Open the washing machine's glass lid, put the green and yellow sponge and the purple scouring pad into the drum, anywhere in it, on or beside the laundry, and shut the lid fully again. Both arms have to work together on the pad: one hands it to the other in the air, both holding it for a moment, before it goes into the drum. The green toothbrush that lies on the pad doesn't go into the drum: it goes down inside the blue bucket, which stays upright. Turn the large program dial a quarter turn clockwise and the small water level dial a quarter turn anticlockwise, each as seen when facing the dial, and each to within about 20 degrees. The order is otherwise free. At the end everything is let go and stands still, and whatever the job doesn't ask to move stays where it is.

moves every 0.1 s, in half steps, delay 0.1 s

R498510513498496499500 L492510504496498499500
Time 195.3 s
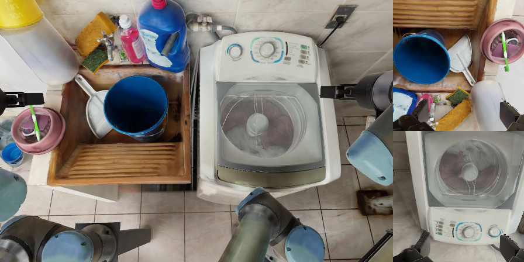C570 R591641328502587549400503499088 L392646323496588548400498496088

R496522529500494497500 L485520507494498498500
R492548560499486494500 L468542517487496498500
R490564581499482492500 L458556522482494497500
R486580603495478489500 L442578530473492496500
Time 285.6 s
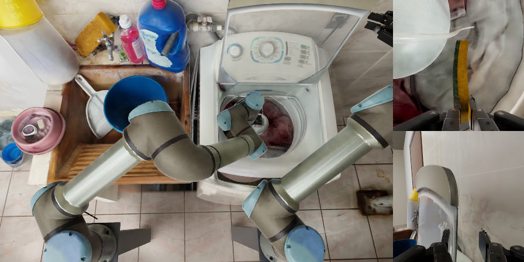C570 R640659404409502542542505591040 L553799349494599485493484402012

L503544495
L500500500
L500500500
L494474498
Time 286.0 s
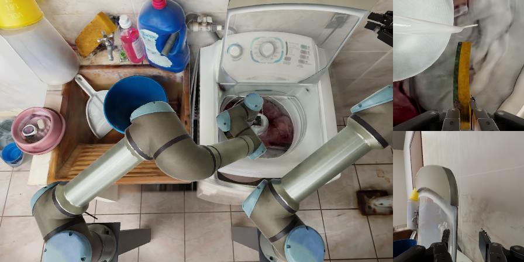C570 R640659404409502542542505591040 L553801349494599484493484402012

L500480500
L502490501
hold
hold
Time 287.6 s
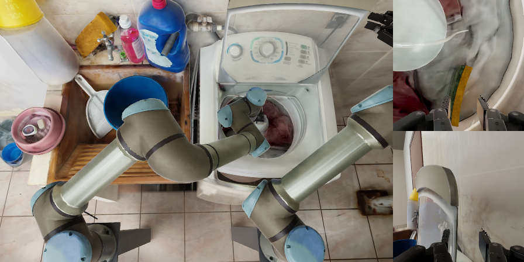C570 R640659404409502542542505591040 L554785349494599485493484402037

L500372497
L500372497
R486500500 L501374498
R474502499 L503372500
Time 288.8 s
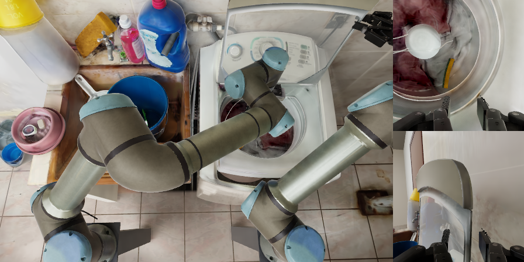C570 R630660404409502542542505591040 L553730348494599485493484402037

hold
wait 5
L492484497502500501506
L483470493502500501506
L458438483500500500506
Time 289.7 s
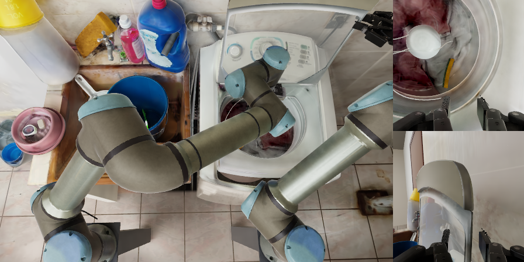C570 R630660404409502542542505591040 L552727348494599485493485401043

L440420477
L409414473
L392424473
R500500497500500500484 L373444472500500500508
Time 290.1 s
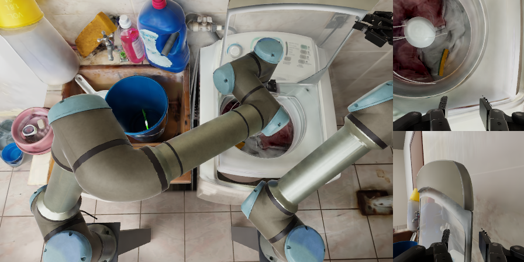C570 R630660404409502542542505591040 L538713343494599485492484402043

R499498494500500500484 L368458473500500500508
R499498487504500501485 L363472472500500500515
R499498480507500500500 L363474472500500500508
R499498467512498501500 L363474472500500500515
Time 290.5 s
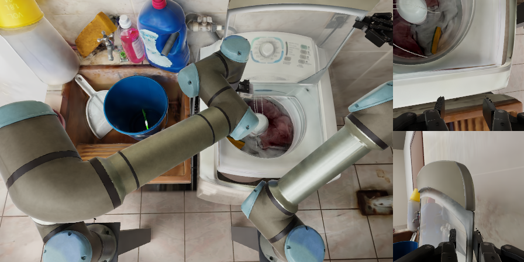C570 R630659402409502542542503591024 L517707338494599485492484402054

R498496457514496500500 L362474474500500500508
R498498444520492499500 L362474474500500500515
R497498439523490499500 L362476474500500500508
R496502426526486498500 L366476471500500500522
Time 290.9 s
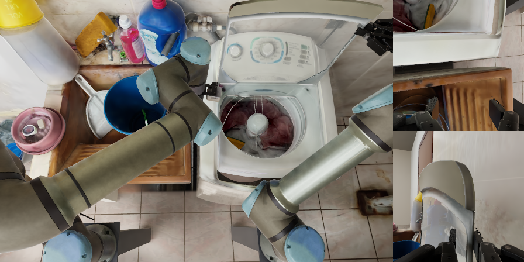C570 R630659392408497538538492592024 L489702332494599485492485402074

R498504420528484498500 L368476473500500500514
R496510412531484497500 L389480478500500500513
R497514410532484496500 L405482482
R496520409533484494500 L436490487
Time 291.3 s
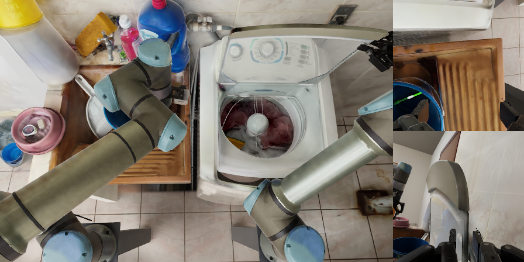C570 R629661377404492528529474592024 L468698328494599485492485401088

R497524410532484493500 L454492489
R496530412532484493500 L479498495
R497534414533484491500 L490498498
R497538417533486491500
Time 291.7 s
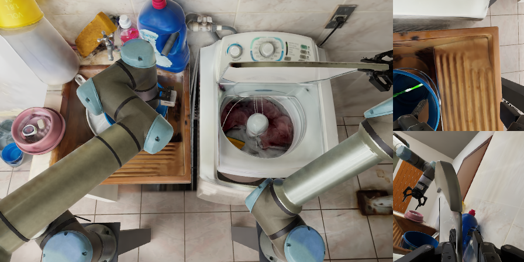C570 R629665362402492517519457588024 L462697327494599485492485401088

R496542419533486491500
R498548420533486491500
R498550423534486490500
R499556426534488487500
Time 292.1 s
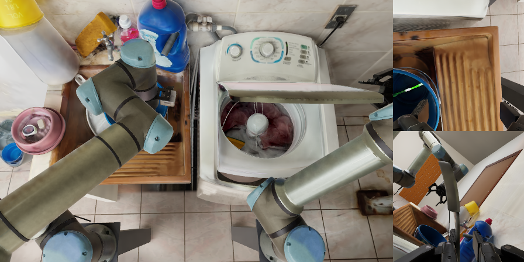C570 R628675345400496505507436577024 L462697327494599485492485402088

R499558428534488487500
R501564432534490487500
R502566435532490489500
R502572438532490486500
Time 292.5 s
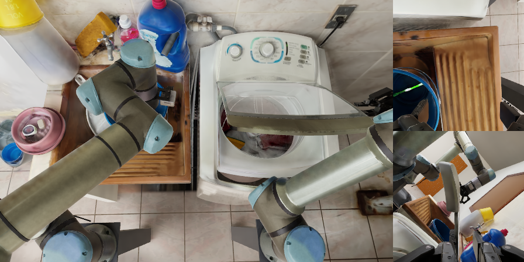C570 R628686332400504498496421561024 L462697327494599485492484402088

R500574441532490486500
R501576447532492486500
R502574452532494486500
R502574460530494485500
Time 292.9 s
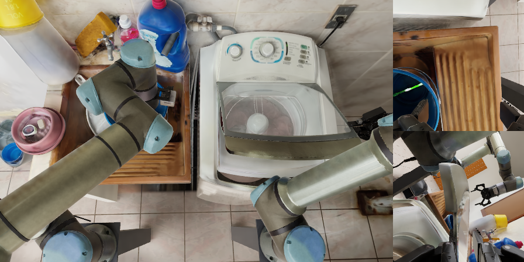C570 R628701322401514494485411544024 L462697327494599485492484402088

R501574464529494486500
R500574468526496487500
R502574472526496487500
R502572477528498485500
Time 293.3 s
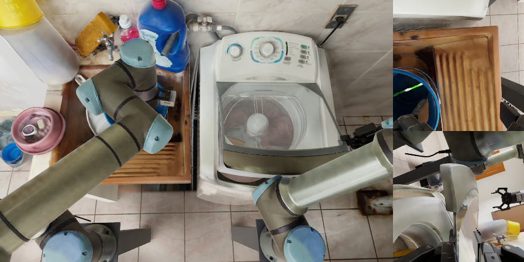C570 R629715316403524495475407527024 L462697327494599485492484402088

R502570480526496487500
R502568484526498487500
R502568487524498487500
R501566488523500492500
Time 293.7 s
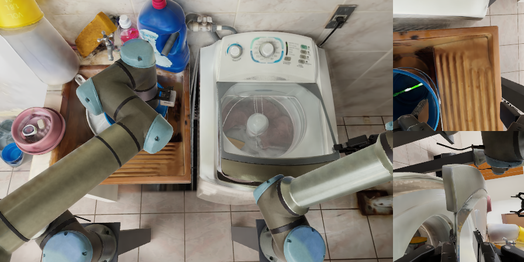C570 R629726313405532497468406512024 L462697327494599485492484402088

R500560493521500498500
R501552496519500501500
R501546498516500502500
R501538498514500500500
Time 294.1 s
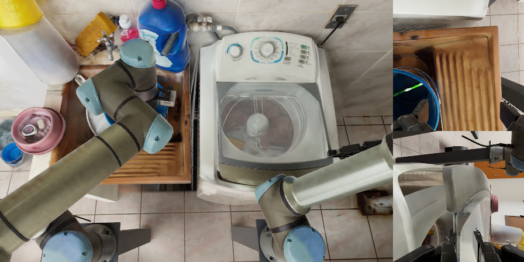C570 R629738312406535502465406499024 L462697327494599485492484402088

R500534500513500502500
R500526500509500501500
R500520500506500502500
R500510500
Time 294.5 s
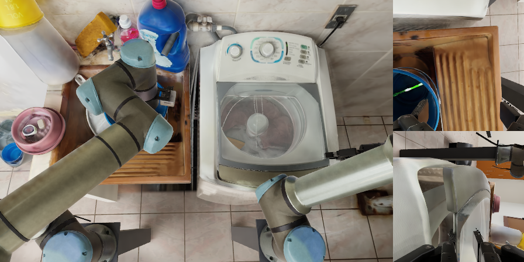C570 R630743312406534504465406493024 L462697327494599485492484402088

R500504500
hold
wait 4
R499504502503500500500
R499508502
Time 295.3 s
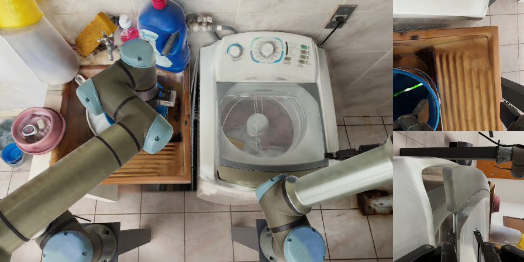C570 R630743312406534504466406492024 L462697327494599485492484402088

R504510501
R510506500
R514504500
R517502500
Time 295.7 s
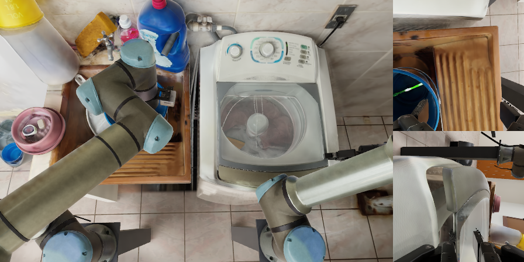C570 R630745312406534505466406491024 L462697327494599485492484402088

R517502500
R517500500
R524492500
R534482500
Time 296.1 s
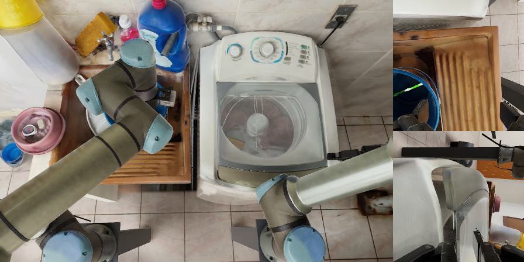C570 R634744312406534505466406491024 L462697327494599485492484402088

R547460499501500498540
R552444500501500498540
R553428501501500498540
R552426500501500498531
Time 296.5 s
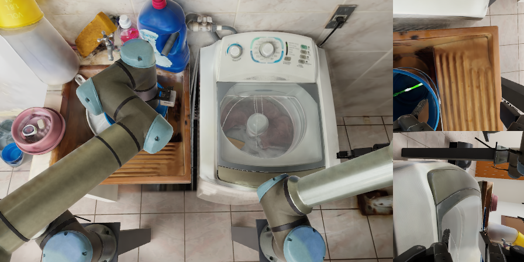C570 R642735311406534505466406491053 L462697327494599485492484402088

R539440500501500498517
R527458500
R512482501
R507494500
